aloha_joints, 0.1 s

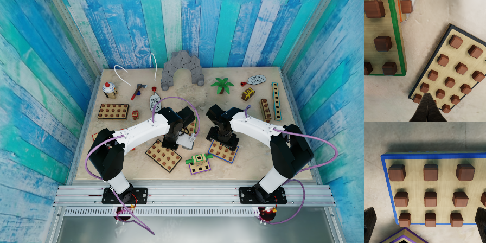R joints 37 95 62 -57 0 63, 225 -136 55, -1 1 -100, -45 -89 0, 90. L joints -48 96 74 -68 -6 54, 212 95 96, 7 7 -99, -98 21 -5, 0. Camera -152 25 943, 49 2 -87, 0 -100 -2
[-0.838, 1.683, 1.295, -1.188, -0.105, 0.940, 0.00, 0.641, 1.651, 1.084, -0.999, -0.006, 1.104, 0.99]

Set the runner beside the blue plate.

[-0.838, 1.683, 1.295, -1.188, -0.105, 0.940, 0.00, 0.609, 1.594, 1.197, -1.141, -0.012, 1.063, 1.00]
